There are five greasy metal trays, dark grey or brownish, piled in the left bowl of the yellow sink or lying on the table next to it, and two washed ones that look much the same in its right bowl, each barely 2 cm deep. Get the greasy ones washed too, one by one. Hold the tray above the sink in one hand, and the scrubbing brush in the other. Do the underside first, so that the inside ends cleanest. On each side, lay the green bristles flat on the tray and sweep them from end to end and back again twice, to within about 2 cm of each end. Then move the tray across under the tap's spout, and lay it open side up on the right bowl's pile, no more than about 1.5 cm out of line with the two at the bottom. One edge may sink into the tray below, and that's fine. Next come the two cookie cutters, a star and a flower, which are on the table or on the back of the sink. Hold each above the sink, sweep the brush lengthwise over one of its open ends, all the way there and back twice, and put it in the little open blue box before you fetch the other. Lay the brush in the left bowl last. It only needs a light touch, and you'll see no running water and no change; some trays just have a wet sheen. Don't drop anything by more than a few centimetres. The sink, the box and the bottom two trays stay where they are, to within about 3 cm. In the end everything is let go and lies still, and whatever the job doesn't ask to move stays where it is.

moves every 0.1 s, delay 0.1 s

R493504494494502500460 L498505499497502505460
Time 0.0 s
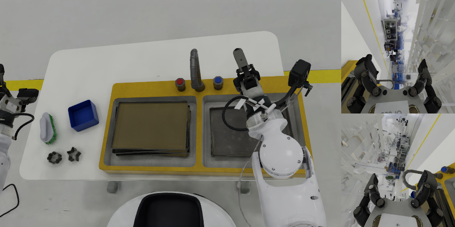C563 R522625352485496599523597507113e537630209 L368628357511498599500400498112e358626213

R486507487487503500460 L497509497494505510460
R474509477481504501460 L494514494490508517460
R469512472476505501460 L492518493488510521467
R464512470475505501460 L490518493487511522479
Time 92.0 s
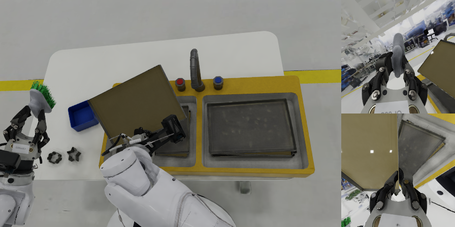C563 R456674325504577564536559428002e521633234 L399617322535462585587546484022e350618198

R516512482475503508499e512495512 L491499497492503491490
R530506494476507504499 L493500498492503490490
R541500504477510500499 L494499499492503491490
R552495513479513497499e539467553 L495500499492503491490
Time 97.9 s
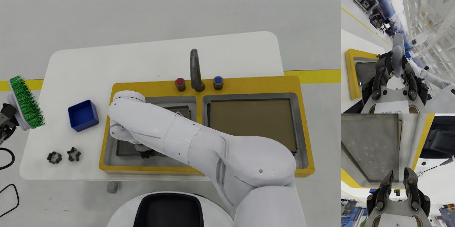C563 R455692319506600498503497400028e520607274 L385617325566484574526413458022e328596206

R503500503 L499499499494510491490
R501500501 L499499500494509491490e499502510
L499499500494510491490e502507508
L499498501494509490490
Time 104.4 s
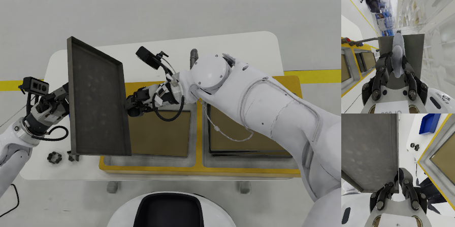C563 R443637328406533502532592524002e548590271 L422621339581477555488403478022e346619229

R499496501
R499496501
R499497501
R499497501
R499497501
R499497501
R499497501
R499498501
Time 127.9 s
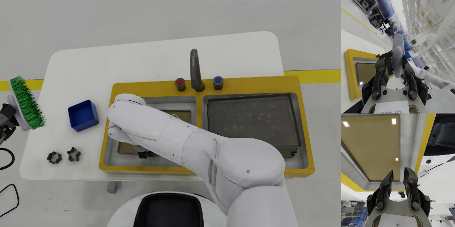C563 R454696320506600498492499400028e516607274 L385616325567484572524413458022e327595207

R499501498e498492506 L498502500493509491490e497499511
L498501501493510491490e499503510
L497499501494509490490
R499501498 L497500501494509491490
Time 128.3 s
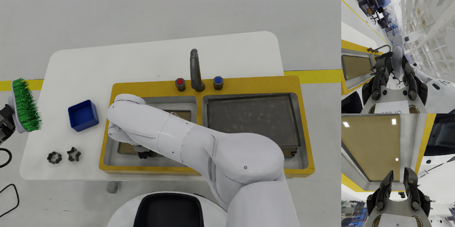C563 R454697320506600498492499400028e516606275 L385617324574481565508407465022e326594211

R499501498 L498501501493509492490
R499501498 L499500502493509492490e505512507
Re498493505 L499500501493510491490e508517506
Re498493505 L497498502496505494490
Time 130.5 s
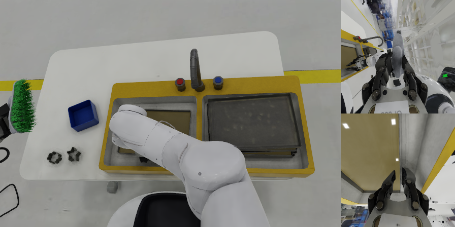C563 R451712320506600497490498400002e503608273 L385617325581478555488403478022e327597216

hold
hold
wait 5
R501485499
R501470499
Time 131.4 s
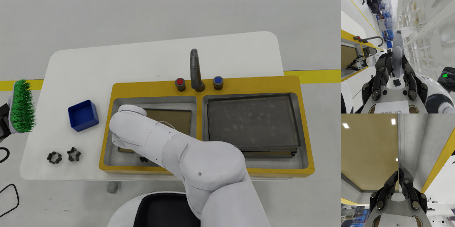C563 R451711319507600497490498401002e506607274 L385617325581478555488403478022e327598216

R499447503501499501499
R500434505502498502499 Le504507497
R501436505508491507499 Le505508496
R506445504512485510499
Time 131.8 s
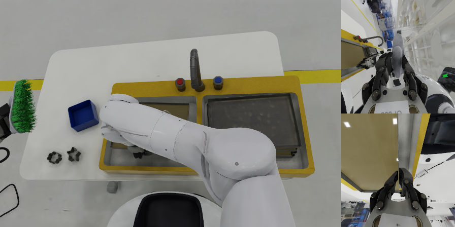C563 R451692319505600499494500400002e516603276 L385617325581478555488403478022e327598216

R510462501514481512499
R511472501516480513499
R512478498515480512499
R511479498515479511499
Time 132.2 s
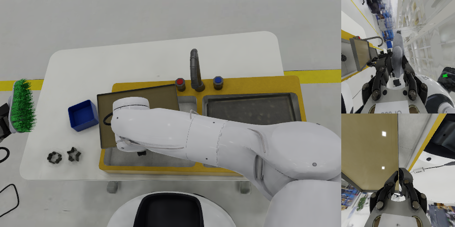C563 R451675320483596521522525406002e538597273 L385617325581478555488403478022e328600215

R509478501515480511499
R508479501515480512499e538492479 Le504506497
R507479503515480512499e534492479 Le505507497
R506480503514480511499
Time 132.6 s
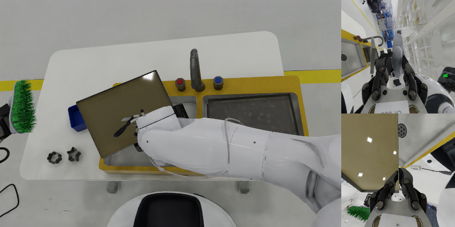C563 R451666320461586532540547422002e551593267 L385618325581478555488403478022e329600215

R504479506515480511499
R503478508515480511499
R502479510515480511499
R501479513515480511499
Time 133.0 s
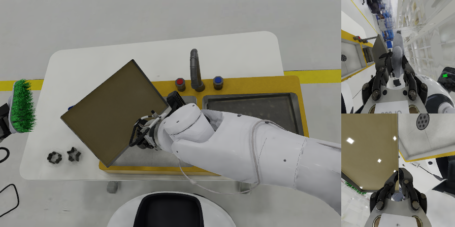C563 R449656320435568533551572453002e560589262 L385617325581478555488403478022e330602214

R499480514515480510499 L513501506
R497479515516480510499 L526503511
R495479517516480511499e492503507 L544502518
R492479517515480511499e486506511 L555502523
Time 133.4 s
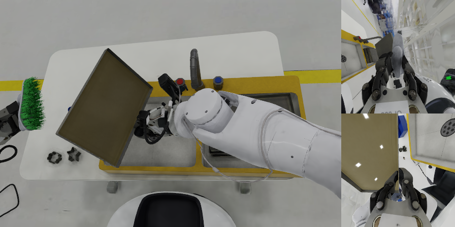C563 R447646323417550523549586487002e559587263 L394620328581480556490403479022e333606217

R490479519515480511499 L561500524
R488478518516479511499 L561499524
R490481517513484508499 L550498520
R492485515510488506499 L539498516
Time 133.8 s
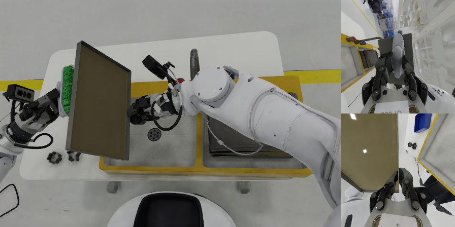C563 R445639326407536508537592515002e553589268 L415622336581479555489403479022e341615224

R495490509505494504499 L520499510
R497495506 L508498503
R498496502
R498497502
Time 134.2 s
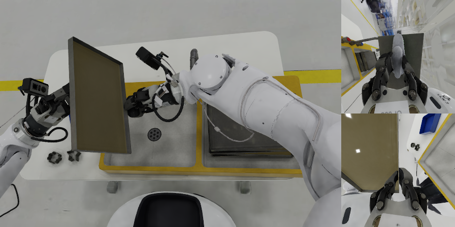C563 R443637328405532503532592524002e548589272 L422621338581478555488403478022e346619228

R498497502
R498497502
R499496502
R499496502
R499497501
R499498501
R499498501
R499498501
R499498501
R499498501
R500498501
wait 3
L506498502
L512497504
L514495503
L512496501
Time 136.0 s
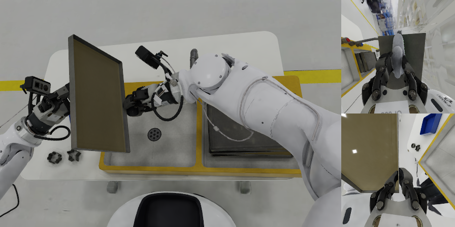C563 R443636329405532503532592524002e548589272 L424621340580478555489403478022e346619229

L509497499
L507498498
L507501485
L508504472
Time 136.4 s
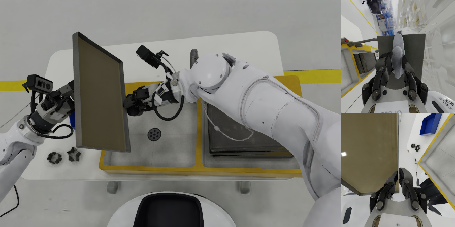C563 R443636329405532503532592524003e548589272 L426620340580478556489403478022e347620228

L509509455
L510511445
L510512443
L510512446
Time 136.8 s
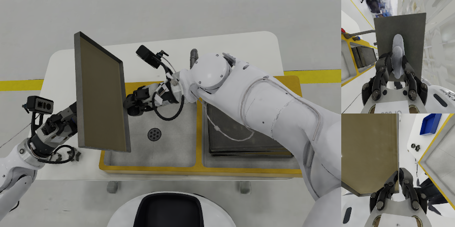C563 R443636329405532503532592524003e548589272 L429623320580478555489403477022e343617216

R498500499 L506508465
L503505482
L499498507
L497494524
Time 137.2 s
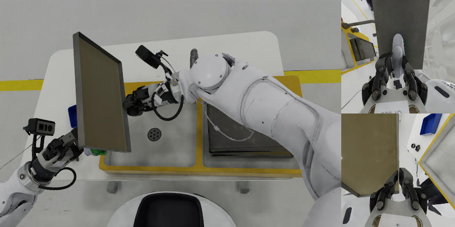C563 R443636329405532503532592524003e548589272 L430626312581478555488403479022e342615210

L494489543
L493488553
L493486554
L494486551
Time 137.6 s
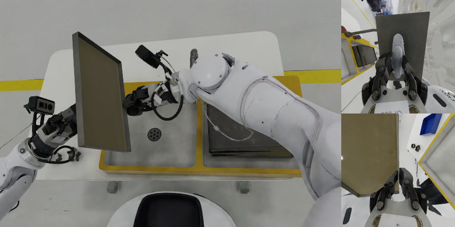C563 R443636329405532503532592524003e548589272 L428623328581479555489403479022e345618220

L497490532
L500494515
L504501490
L506505474
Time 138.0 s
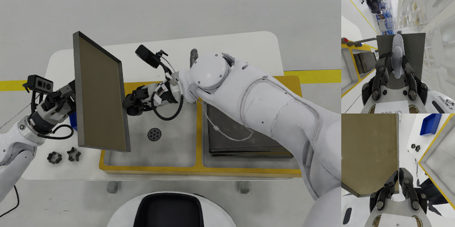C563 R443636329405532503532592524003e548589272 L426620339580478556489403478022e347620228

L509509455
L511511444
L511512443
L509512446
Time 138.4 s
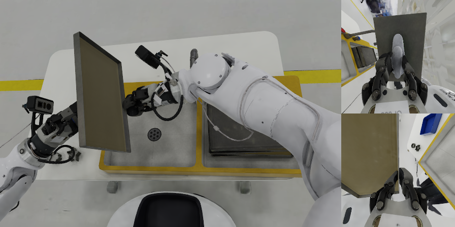C563 R443636328405532503532592524003e548589272 L429623320580478555489403477022e344617216

L506508465
L503505482e502498485
L499498508e505505503
L497494524
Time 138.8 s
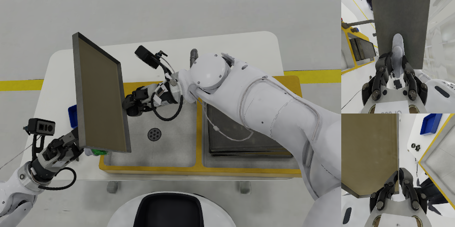C563 R443636328405532503532592524003e548589272 L430626312581478555489403479022e343616210

L493489543
L492487553
L492486555
L494487551
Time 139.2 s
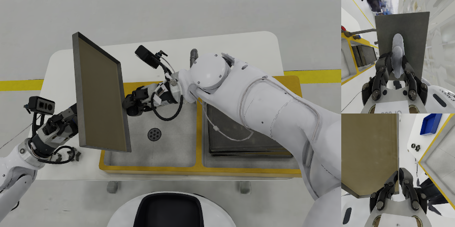C563 R443636329405532503532592524003e548589272 L428623328581479555489403479022e345619219

L497491532
L500494515
L502499503
L502499500
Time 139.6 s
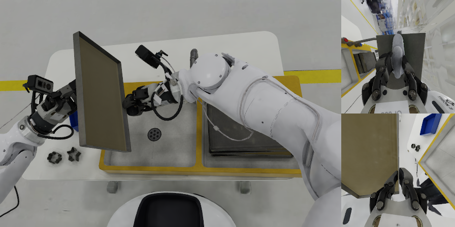C563 R443636329405532503532592524003e548589272 L427620340580478555489403478022e348620229

L502499499
L502500499
L503500499
L503500499
L502499499
L502499499
L488502498
R500500500 L474505496
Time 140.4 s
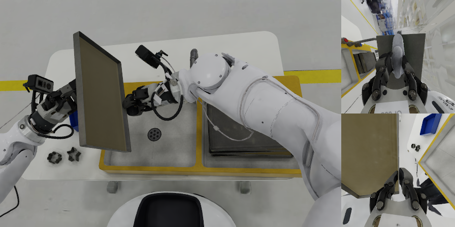C563 R443636328405532503532592524003e548589272 L426620339581477554488403478022e347619230

R501501521506507495498 L461490512504503509490
R502502542511514490499 L458473527508507517490
R503497552515517490499 L457457537515506521490
R503496552516517490499 L461459536517505523490
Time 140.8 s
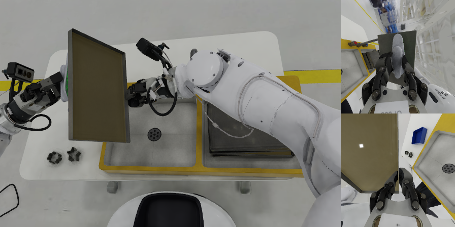C563 R444637342412541522546584528002e548587273 L412612347588488546504405468022e341612237

R501496546515516491499 L468465529518503523490
R500495542516515492499e495501503 L472467524519501521490
R501495537516513494499e495505501 L479473515519499520490
R501494533515513496499 L482477510519497520490
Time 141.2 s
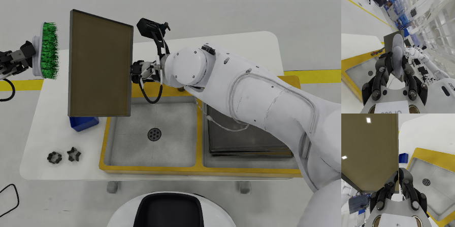C563 R445637358424544547562571533002e547586274 L403601355591503542527420447022e337604247

R502496529514513497499 L488480502520495519490
R502495525514511498499 L492483498520494518490
R503498520513511499499 L499490492520494518490
R504498518513511499499 L503494489520493518490
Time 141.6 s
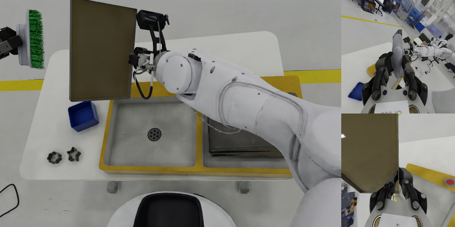C563 R447635371438534570572560535002e544589275 L398593356584514553553453429022e332599243

R505499513512510500499 L508498485519493517490
R505498511512510502499 L511502484519492516490
R507499508512511503499 L515506483519491516490
R507499506511511503499 L518509482519491516490
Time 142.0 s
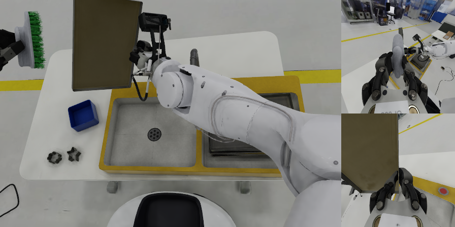C563 R449634375448522582576555534002e542592274 L401592352574514566568486428022e328598235

R508499503510510504499 L522512481520492515490
R508498501511510505499 L524515482520492514490
R511500499510511506499 L527519483519492513490
R512501497509512506499 L528521484520492512490
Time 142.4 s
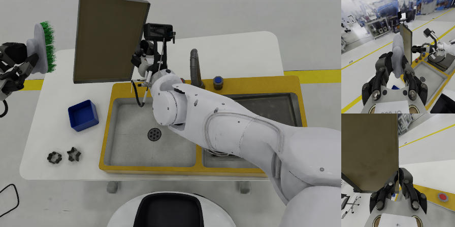C563 R452633376460505591578554532002e540599272 L409595345561506579576524440022e329601227

R512500494509512507499 L529522487520492511490e522529491
R512500492510512507499e490524487 L530525490520492511490
R512501490509512508499e488525486 L530526494521493510490
R514502488508513509499 L529528497522493510490
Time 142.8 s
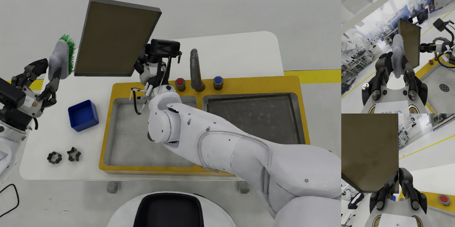C563 R458632372478486597577558526002e535608267 L421604339550485585574558466022e339613224

R513501486507514510499 L529527501523493509490
R513501484507514510499 L530528504523494508490
R513500482507515510499 L529528510523495507490
R513500481506515510499 L529528515524496507490
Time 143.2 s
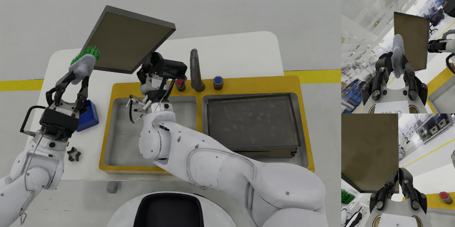C563 R463631367498475597574565519002e530615263 L431612339546463581569572493022e352623228

R509500484505512508499 L526523519520497505490
R508500488504510506499 L523519522514498503490
R505500494502506503499e490509491 L513509515507499501490
R502500498e496506493 L505503507e514503505
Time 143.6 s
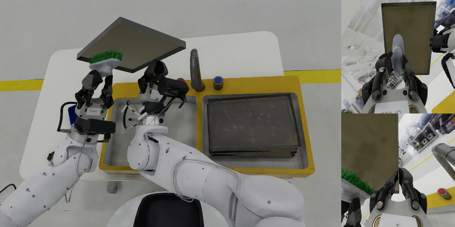C563 R466630361516469594569572512002e523620260 L442621345546445570565575515022e369629238

R503501500 Le506502498
R502500501 L498502501
R502499501 L498502500
R502499501 L498502501
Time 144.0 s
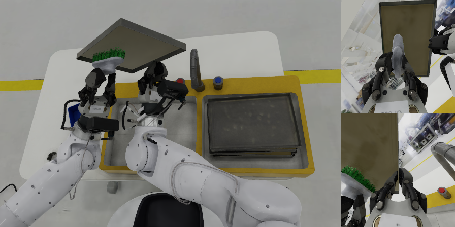C563 R467631361516470594569572511002e522621258 L442620345546445570565574516022e372629239

R502499501 L498501501
R502499501
R502499501
R502499501
R502499501
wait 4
L500500507
L500499513
L499498515
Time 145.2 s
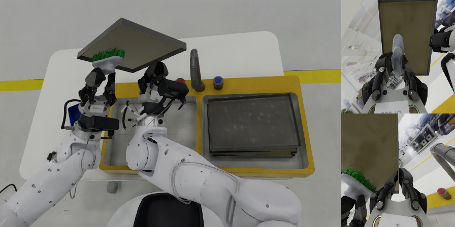C563 R467630361517469594569572511002e522621258 L442621346546446570565574515022e372629240

L496499514e511501507
L495501510e511502502
L494501506
L505494499
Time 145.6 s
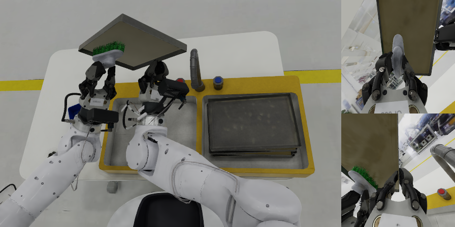C563 R467630361517469594569572511003e522621258 L441621350546445570565574515022e376630242

L515486496
L529475491
L538469487
L539467486e516505491
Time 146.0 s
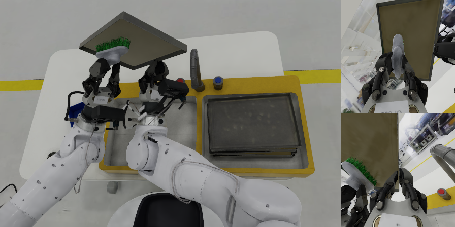C563 R467630361517469594569572511003e522621258 L450614348546446571564575516022e378630240

L536469487e517504493
L520480492
L510488495
L495504501
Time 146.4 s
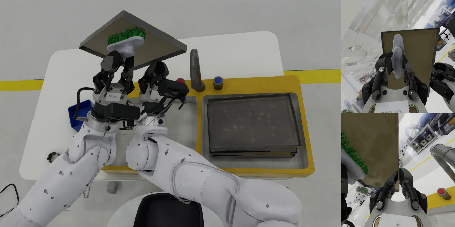C563 R467630361517469594569571511003e522621258 L459606344546445570565574516022e381631238

L485513504
L471525510
L463530513
L462531514
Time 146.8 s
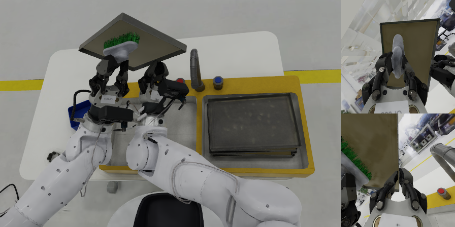C563 R467631361517469594569572511003e522621258 L452612346546445570566574515022e379631239

L464528513
L477517509
L488508506e505501501
L506493499e508503496
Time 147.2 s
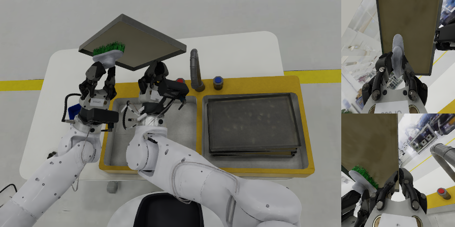C563 R467631361517469594569572511003e522621258 L441621351546445570565574515022e377630241

L515485496
L529474490
L538468487
L539467486
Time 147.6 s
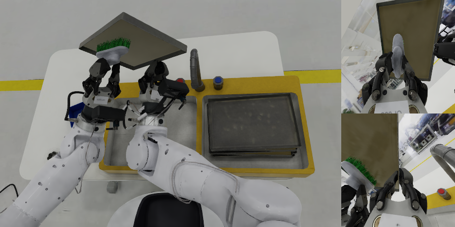C563 R467630361517469594569572511003e522621258 L448615349546446571564575516022e380631239

L536469487
L523480491
L512489494
L494505501
